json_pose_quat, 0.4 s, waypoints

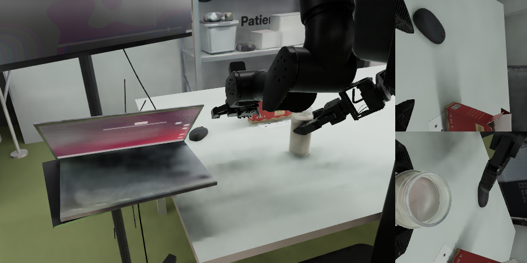R 245 47 88, 58 58 -57, 71 -71 0, 70. L 381 230 112, 81 -13 -58, -16 -99 0, 95. Camera -593 638 542, 87 -25 -42, -30 -95 -5
{"right": {"position": [0.245, 0.047, 0.088], "rotation": [0.176, -0.818, -0.339, -0.430], "gripper": 0.070}, "left": {"position": [0.381, 0.230, 0.112], "rotation": [0.039, 0.885, -0.070, 0.459], "gripper": 0.095}}

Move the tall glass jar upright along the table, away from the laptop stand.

{"right": {"position": [0.244, 0.042, 0.098], "rotation": [0.179, -0.820, -0.338, -0.426], "gripper": 0.052}}
